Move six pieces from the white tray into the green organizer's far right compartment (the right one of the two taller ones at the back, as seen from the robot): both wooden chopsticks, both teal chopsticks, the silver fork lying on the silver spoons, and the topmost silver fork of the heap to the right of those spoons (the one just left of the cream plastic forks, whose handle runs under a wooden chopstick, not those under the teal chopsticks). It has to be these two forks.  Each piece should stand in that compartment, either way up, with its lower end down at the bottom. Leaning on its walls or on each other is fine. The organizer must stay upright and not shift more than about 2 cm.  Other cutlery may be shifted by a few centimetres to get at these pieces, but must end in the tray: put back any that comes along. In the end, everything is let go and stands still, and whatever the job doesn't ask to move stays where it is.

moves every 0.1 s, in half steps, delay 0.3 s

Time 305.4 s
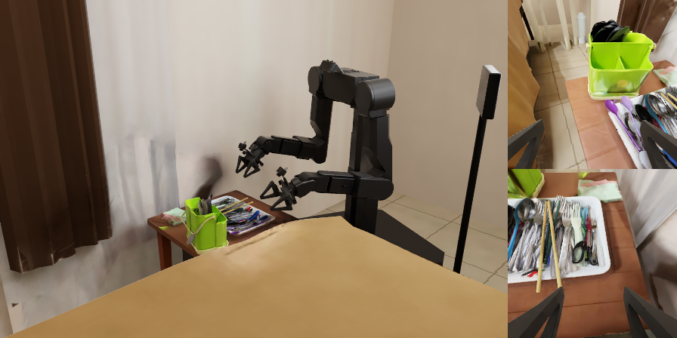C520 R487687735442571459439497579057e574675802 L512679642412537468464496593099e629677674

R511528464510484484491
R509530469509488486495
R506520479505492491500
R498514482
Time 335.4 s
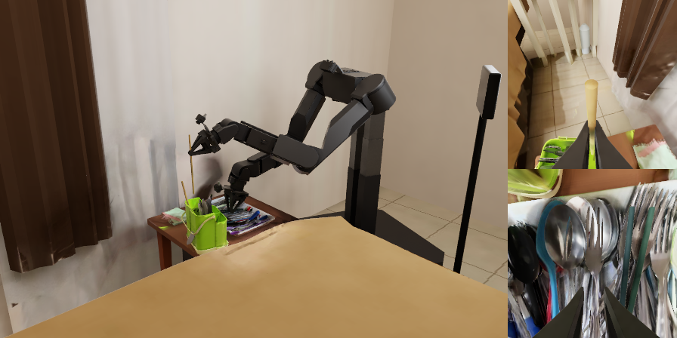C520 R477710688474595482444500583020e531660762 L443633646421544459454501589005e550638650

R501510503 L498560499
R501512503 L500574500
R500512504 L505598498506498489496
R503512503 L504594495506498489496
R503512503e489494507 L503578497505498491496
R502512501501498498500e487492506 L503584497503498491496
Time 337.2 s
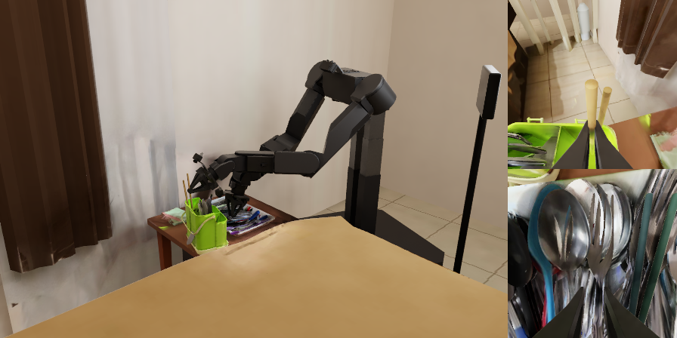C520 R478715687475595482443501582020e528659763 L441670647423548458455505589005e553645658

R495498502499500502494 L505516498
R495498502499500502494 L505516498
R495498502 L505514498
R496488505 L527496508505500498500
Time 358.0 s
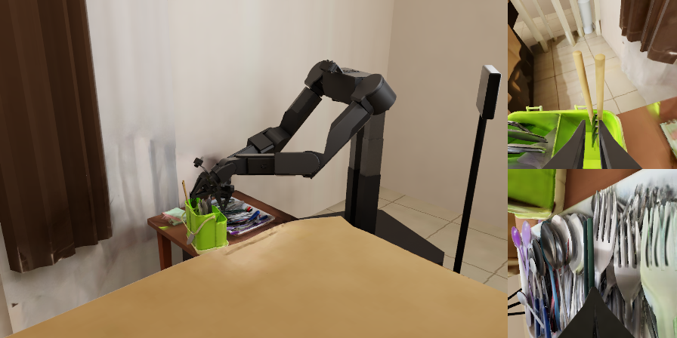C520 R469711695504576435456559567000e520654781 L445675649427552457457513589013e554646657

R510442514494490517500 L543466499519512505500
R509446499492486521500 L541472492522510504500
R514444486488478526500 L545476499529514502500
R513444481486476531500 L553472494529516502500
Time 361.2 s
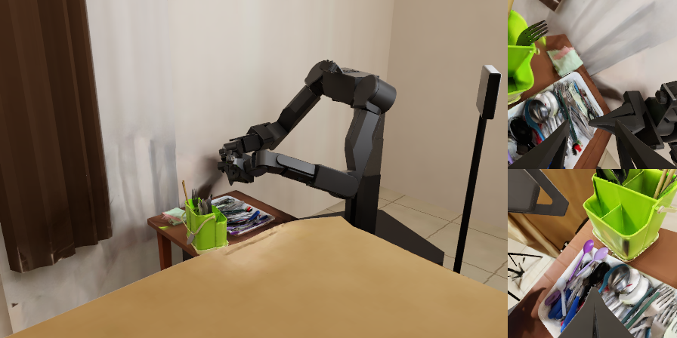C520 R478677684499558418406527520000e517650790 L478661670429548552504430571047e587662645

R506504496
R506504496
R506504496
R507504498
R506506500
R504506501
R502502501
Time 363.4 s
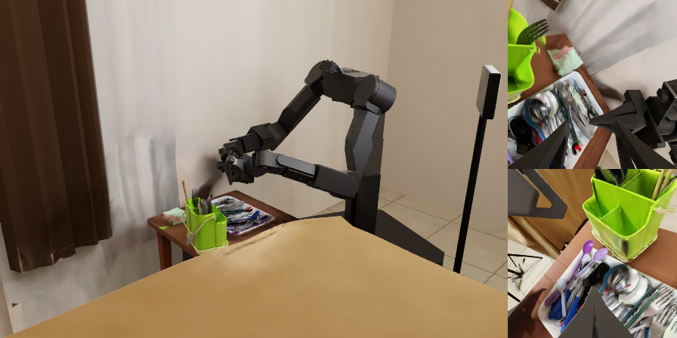C520 R477678684498559419407528523001e518651790 L479662670429548552504430571047e587663645

R482518502522524493505
R480520503524524494505
R480520501524522494505
R477520500524522494500
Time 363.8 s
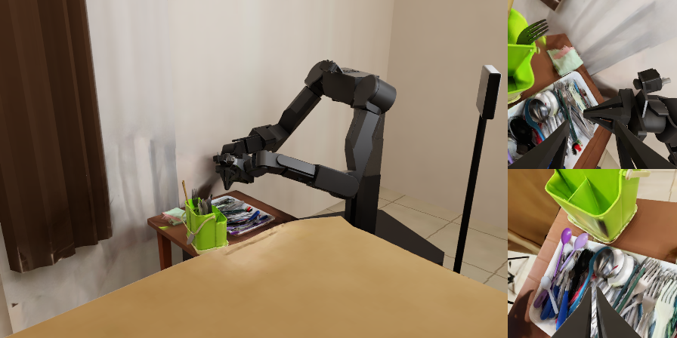C520 R473685687489573433415529545005e519652786 L479662670429548552504430571047e587663645

R469520503525524494500
R466516505527526495500
R467520503528524493500
R470522502526524493500
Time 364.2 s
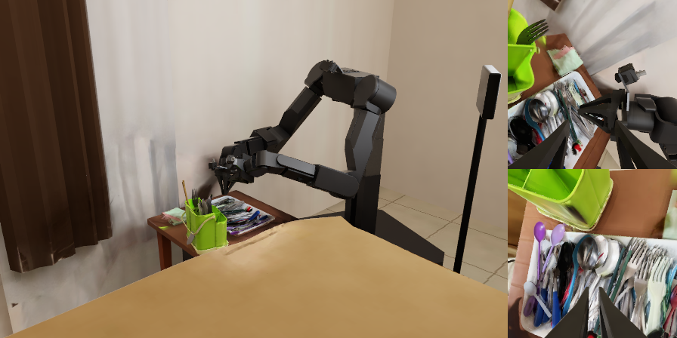C520 R470691688484585449427525564009e519653780 L479662670429548552504430571047e587663645

R468532505525524494506
R473536505521518495507
R478534507518514496500
R481524506513508500500
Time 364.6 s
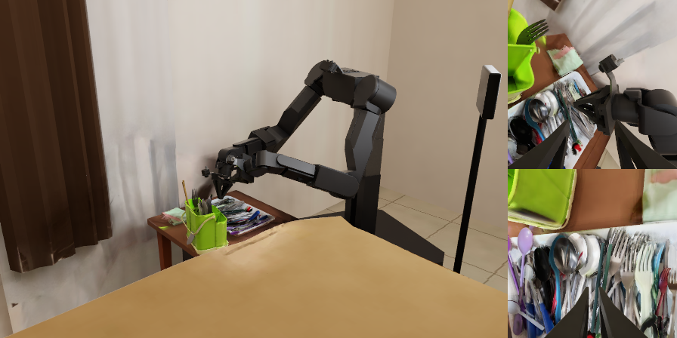C520 R466696690482593468442516580011e517650771 L479662670429548552504430571047e587663645

R485516501506504502500
R485510499
R487508500
R487504500
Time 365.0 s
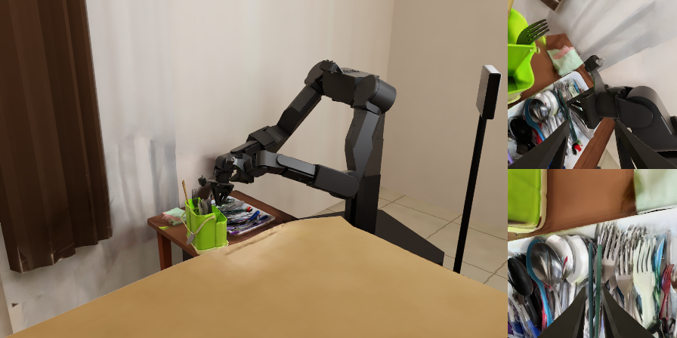C520 R465704690484596479449511586016e516648764 L479662670429548552504430571047e587663645

R487504500
R489506496
R491504497
R490496498
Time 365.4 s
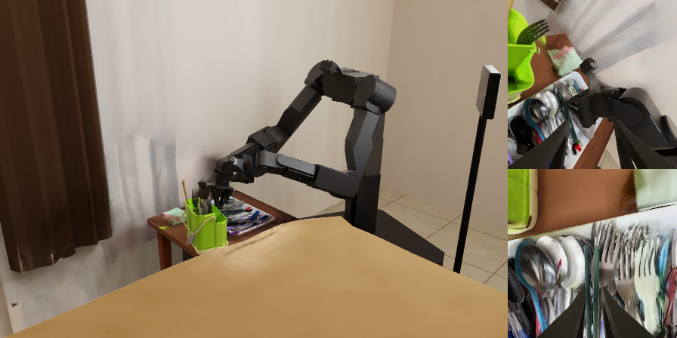C520 R464707691484597480450510586016e517648763 L479662670429548552504430571047e587663645

R488490498
R487490500
R487490500
R487490500
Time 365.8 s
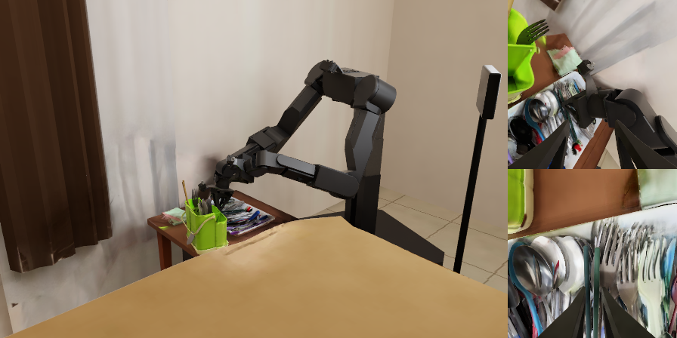C520 R464709690484597480450509586016e517648762 L479662670429548552504430571047e587663645

R487490500
R487490500
R488490498
R492492499
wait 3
R500506500
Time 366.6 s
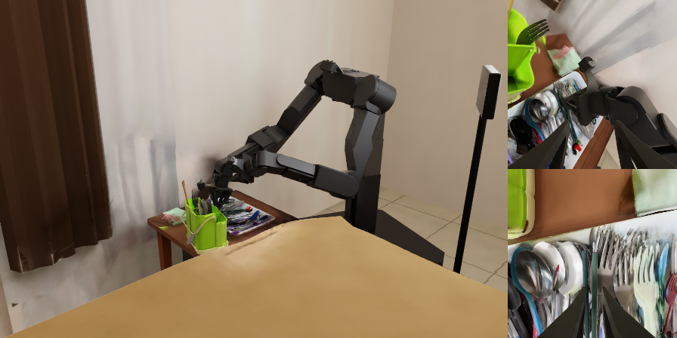C520 R463708690483596480450509586016e516647762 L479662670429548552504430571047e587663645

R500512500502502501500
R502516501
R503516497
R501514496
R503514499
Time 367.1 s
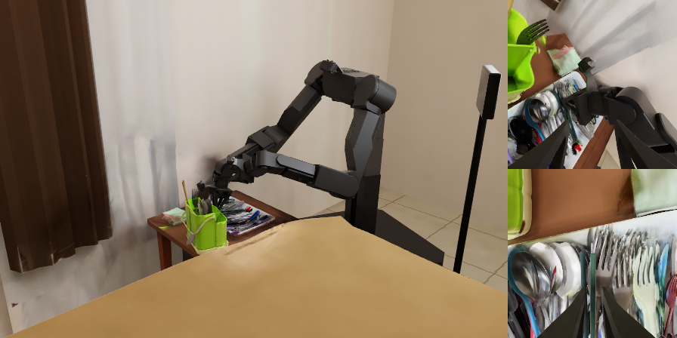C520 R463709690482596480450509586016e516647761 L479662670429548552504430571047e587663645

R501510498
R503510499
R504512500
R504510501
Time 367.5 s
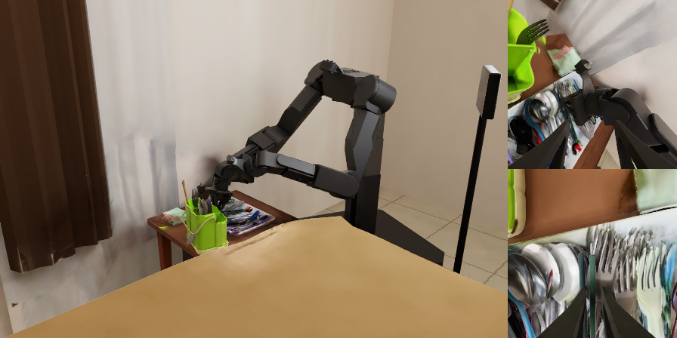C520 R463712690482596481451508587016e517647760 L479662670429548552504430571047e587663645

R506510502501502498484
R508510503501502498484
R508510503499500497495
R506508500499500497495
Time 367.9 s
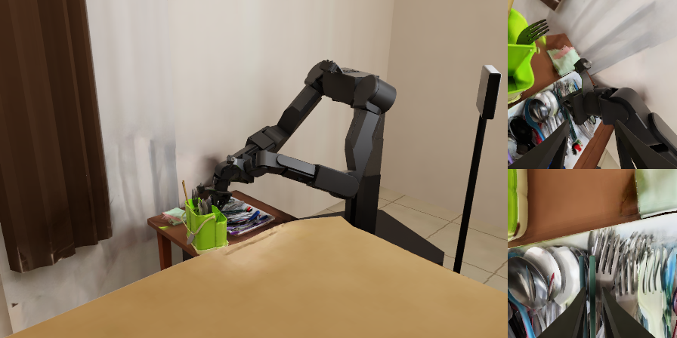C520 R462712690481596480451508587011e516647759 L479662670429548552504430571047e587663645

R506508502501502498495
R509494503499500497495
R511476504
R516450504489490502495
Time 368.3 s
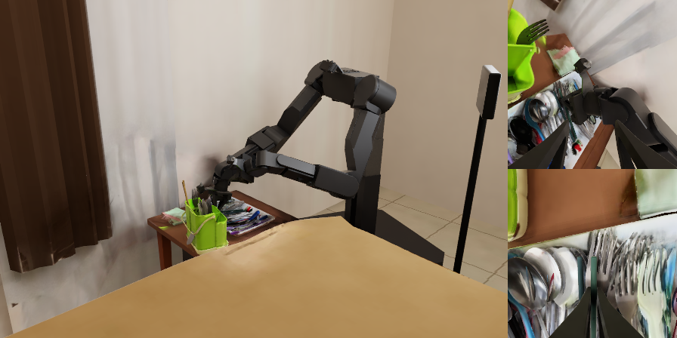C520 R462712690481596480451508587006e516647760 L479662670429548552504430571047e587663645

R516436510483484506495
R515454516487486506495e500516564
R519458501483482506495
R524452486476474508495
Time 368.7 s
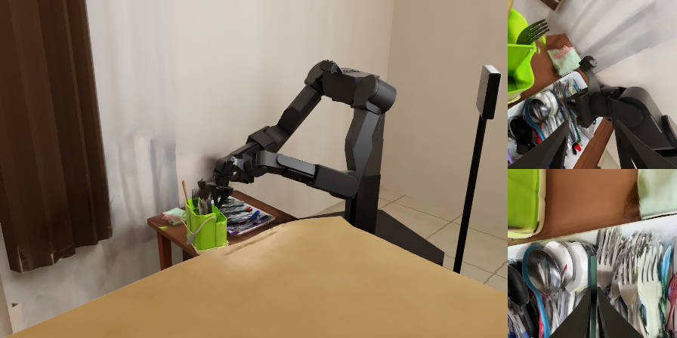C520 R464705689482595476447511584006e516648763 L479662670429548552504430571047e587663645

R524452486471472509495
R521460491473474509495
R518462492476476508495
R519460490474474507495
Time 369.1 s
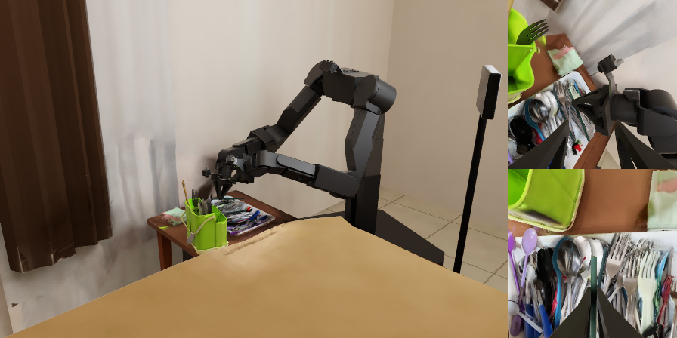C520 R467694687482590460434519573006e516649773 L479662670429548552504430571047e587663645

R519460488474474507495
R515462493476476508495
R515466493476478506495
R510470495481482506495
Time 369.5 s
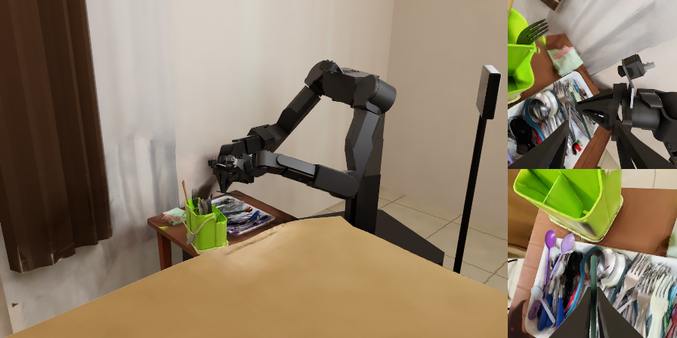C520 R470685683486579441419526553006e516650779 L479662670429548552504430571047e587663645

R506476500485486505495
R500486504490492503495
R496486505493494502495
R497482501493494502495
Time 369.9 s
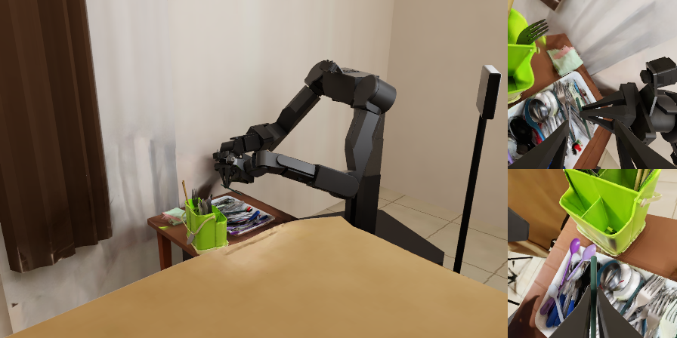C520 R474678680493569428411528535006e515649783 L479662670429548552504430571047e587663645

R494478500490494503495
R493480502490494503495
R490486505492496504495
R492486505493496502495
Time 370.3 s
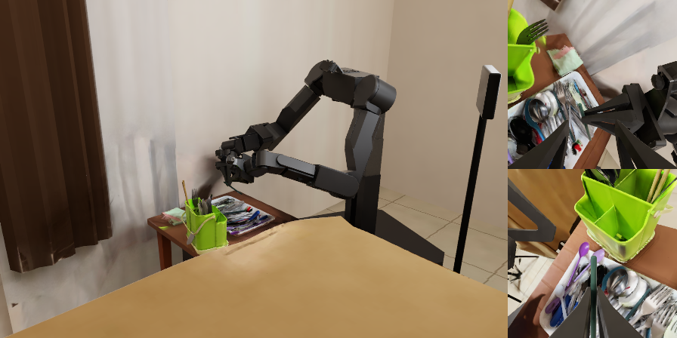C520 R476675678497564423408528527006e515649784 L479662670429548552504430571047e587663645

R492488505496498500495
R489492507
R488496508
R488498508
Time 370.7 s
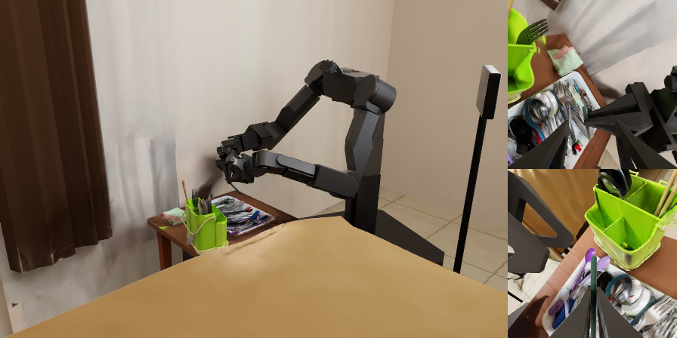C520 R477673677500560420406528520006e514648784 L479662670429548552504430571047e587663645

R488498508
R488498508
R491496507
R491496507
R492496505
R494496504
R494496504
